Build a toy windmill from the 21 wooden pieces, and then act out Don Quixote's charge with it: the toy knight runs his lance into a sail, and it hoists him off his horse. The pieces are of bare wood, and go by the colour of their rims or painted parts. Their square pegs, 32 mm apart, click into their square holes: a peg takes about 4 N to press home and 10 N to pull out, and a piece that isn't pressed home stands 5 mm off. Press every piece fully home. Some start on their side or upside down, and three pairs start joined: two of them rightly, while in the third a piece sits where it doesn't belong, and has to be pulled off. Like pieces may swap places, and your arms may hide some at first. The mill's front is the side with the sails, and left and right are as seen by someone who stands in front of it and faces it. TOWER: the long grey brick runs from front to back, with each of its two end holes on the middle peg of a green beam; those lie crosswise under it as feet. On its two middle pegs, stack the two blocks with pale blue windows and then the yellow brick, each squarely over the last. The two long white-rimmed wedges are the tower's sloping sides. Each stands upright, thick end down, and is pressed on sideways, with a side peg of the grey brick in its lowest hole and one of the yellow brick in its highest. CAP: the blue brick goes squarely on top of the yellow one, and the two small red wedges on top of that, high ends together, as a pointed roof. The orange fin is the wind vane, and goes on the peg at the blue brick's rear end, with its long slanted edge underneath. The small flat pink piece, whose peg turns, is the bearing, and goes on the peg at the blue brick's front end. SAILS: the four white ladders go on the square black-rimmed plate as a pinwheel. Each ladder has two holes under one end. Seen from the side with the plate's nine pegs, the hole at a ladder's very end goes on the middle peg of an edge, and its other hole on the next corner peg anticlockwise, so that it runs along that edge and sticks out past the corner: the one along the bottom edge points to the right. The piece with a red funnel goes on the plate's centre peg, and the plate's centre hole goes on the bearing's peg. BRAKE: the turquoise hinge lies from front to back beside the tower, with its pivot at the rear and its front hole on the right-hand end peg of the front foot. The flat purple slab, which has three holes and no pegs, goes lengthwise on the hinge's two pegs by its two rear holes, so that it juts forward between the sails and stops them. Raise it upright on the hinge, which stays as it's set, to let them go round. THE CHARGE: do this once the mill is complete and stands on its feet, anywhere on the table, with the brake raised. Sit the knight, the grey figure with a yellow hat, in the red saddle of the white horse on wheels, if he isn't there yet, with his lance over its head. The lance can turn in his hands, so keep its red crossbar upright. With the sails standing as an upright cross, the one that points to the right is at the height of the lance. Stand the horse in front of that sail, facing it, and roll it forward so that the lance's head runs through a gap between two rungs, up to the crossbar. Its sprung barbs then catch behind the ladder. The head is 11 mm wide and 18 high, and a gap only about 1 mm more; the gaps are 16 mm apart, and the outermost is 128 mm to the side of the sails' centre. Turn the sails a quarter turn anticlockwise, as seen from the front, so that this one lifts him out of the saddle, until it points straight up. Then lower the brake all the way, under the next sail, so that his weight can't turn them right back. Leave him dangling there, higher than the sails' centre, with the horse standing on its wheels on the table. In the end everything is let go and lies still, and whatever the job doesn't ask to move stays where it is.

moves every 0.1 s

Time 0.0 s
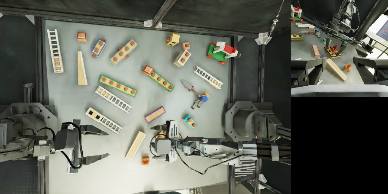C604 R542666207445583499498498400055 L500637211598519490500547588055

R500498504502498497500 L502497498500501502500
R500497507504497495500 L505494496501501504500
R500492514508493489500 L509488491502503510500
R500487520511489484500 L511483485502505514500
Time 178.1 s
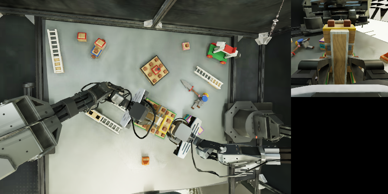C604 R558658218458588521450497413031 L545658227584526452549500587031

R502501503
R502502503
R502502504500499499490
R501501504
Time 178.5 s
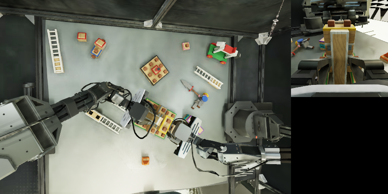C604 R558658218458588521452498413031 L545658226584526452549500587031

R502501504
R501501503
R501501503
R501501503
R501501502
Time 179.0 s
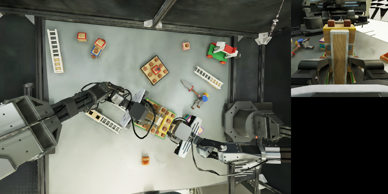C604 R558658218458588521452498412031 L545658226584526452549500587031

R501501502
hold
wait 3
R501501500499500499490
R502501499
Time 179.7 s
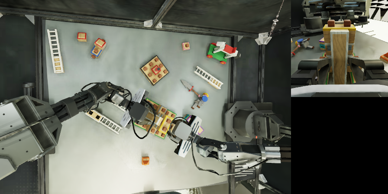C604 R558658218459589520452498412031 L545658226584526452549500587031

R502502500
R500500500
R499500499
R498500498
R499500499498499500490
R499501500497499499490
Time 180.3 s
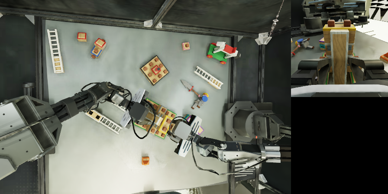C604 R559659218460590519452497412031 L545658226584526452549500587031

R499501502499500499490
R499499502502501500490
R498498500503501501490
R497497497503501502490
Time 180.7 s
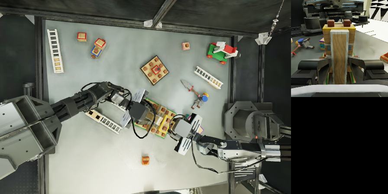C604 R559659220460590520451498413031 L545658227584526453549500587031

R496498494501499501490
R497499492498498501490
R495500496
R494500500499499500490
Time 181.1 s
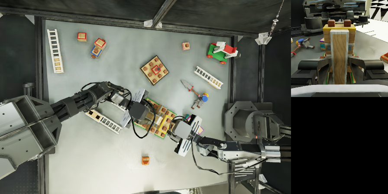C604 R559659219459589519452497412031 L545658227584526453549500587031

R493499502 L502500499
R491500503 L503501497
R492500504 L504499495500501500490
R500500500 L500500500500500500490
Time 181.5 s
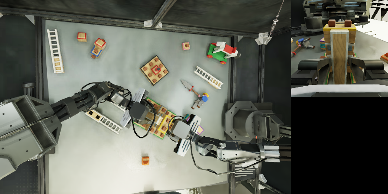C604 R558659219460590519452497412031 L545658227584526453549500587031

R500500500
L499500500
hold
hold
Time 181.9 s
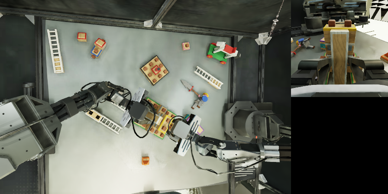C604 R558659219460589519452498412031 L545658227584526453549500587031

R498500501
R497500502
R496500503
R495500503
R493500504
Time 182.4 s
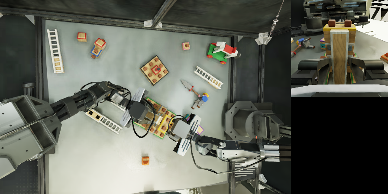C604 R558659219460589519452497412031 L545658227584526453549500587031

R492500504
R492500504
R493500504
R494500504
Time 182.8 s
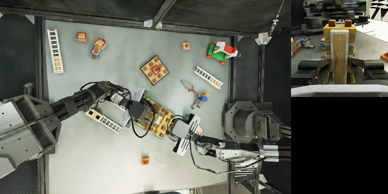C604 R558659219460590519452497412031 L545658227584526453549500587031

R494499504
R494499504
R494499504
R495500505
R495499504
R496499504
R496500503
R497500503
R497499503
R497500503
R498499502
R498499502
R498499502
R498499502
R498499502
R499498503
R499499503
R499499503
R499499503
R499500503
R499500503
R499500503
R500501502
hold
R500500501
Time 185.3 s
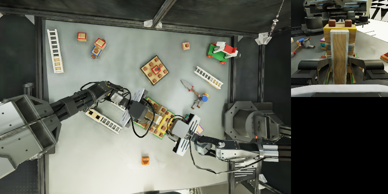C604 R557659219460590519452497412031 L545658227584526453549500587031

R500500500
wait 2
R500498500
R500498500
R500498500
R499497500
R499497501
R500497501
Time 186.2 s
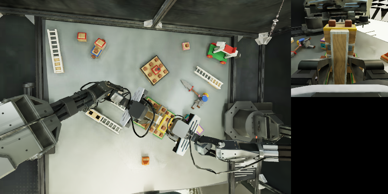C604 R558659220460590519452498412031 L545658228584526453549500587031

R499496501 L500501498
R499496502
R498497502
R498497502
R498497502
R498497503
R497498503
R498498504
R497499504
R497499504
R497500504
R497499503
R497500503
R497501502
R496500503
R497501502
R497501501
R497501501
R497501501
R497501499
R497501498
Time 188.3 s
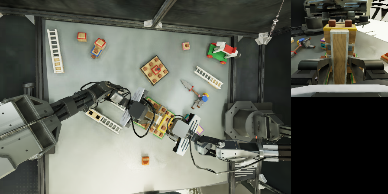C604 R558659220460590519452498412031 L545658228584526453548500587031

R498500498
R498500498
R498500497
R499500497
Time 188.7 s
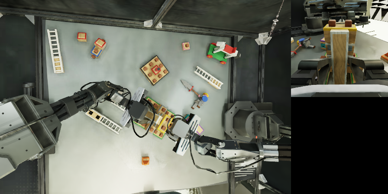C604 R558659220460590519452497413031 L545658228584526453548500587031

R499499496
R498498496
R499498496
R498497496
R499498496
R498497497
R498497497
R498497497
R498496498
R498496498
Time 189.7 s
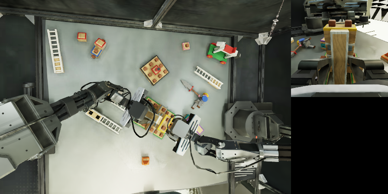C604 R558659220461590520451498413031 L545658228584526453548500587031

R498496498
R498496499
R498497500
R497497500
R498497501
